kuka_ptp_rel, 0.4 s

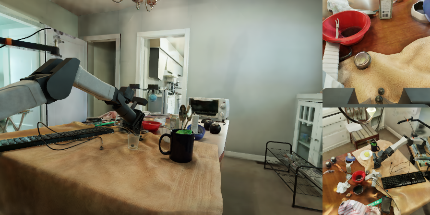R joints 26 157 137 -20 11 15, 615 273 24, 76 15 -63, 14 -99 -8, 21. Camera 177 -388 235, 67 74 -9, 74 -67 5

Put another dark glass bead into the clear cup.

PTP_REL {A1 -0.06, A2 -0.12, A3 -0.24, A4 0.05, A5 -0.05, A6 -0.04}
GRIP(21.8)
